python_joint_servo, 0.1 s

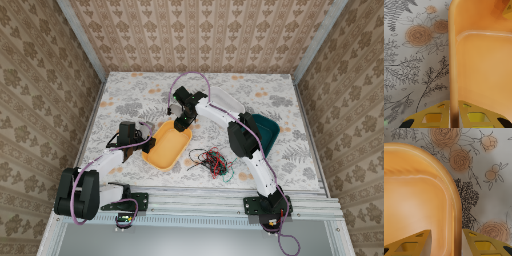R joints 39 134 116 -55 -15 -13, 349 82 62, 2 38 -92, 86 -48 -18, 26. L joints -10 68 24 -5 22 10, 277 208 57, 56 -45 -70, -49 -86 16, 5. Camera -175 -6 948, 50 3 -86, 3 -100 -2
right.servo_j([0.688, 2.335, 2.018, -0.961, -0.265, -0.231])
right.gripper.move(0.026)
left.servo_j([-0.174, 1.181, 0.415, -0.081, 0.385, 0.183])
left.gripper.move(0.005)

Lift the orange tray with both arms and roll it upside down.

right.servo_j([0.694, 2.329, 1.988, -0.930, -0.242, -0.224])
right.gripper.move(0.021)
left.gripper.move(0.000)
